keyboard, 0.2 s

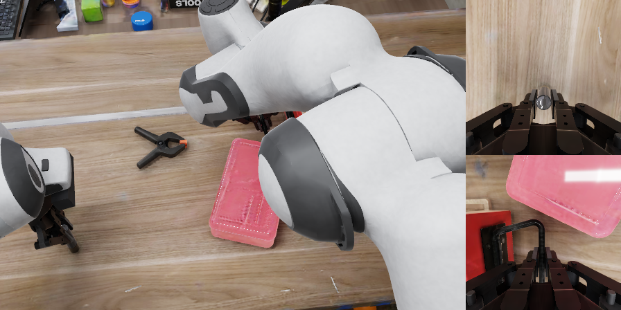R 62 834 671, 25 97 5, -95 26 -17, 8. L -294 810 411, 17 98 3, 20 -1 -98, 17. Camera 883, 0 82 58, 100 0 0

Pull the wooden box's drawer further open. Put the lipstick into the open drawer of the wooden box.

R> a6 s1 x8 L> r24 x17
